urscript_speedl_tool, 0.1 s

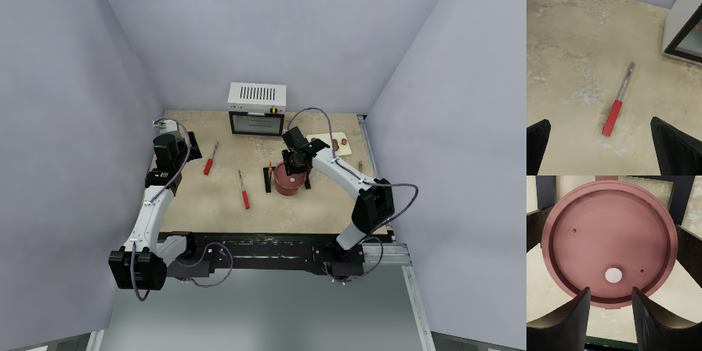R 140 827 459, -9 92 39, 98 1 22, 35. L -286 723 503, -9 40 91, 98 -11 15, 88. Camera 979, 2 88 47, 100 -2 0

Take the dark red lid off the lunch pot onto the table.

speedl(in_tool([-0.011, 0.002, 0.024, 0.03, -0.06, -0.04]), a=5) # right
rq_move(151) # right
speedl(in_tool([0.000, 0.000, 0.000, 0.00, 0.00, 0.00]), a=5) # left
rq_move(0) # left
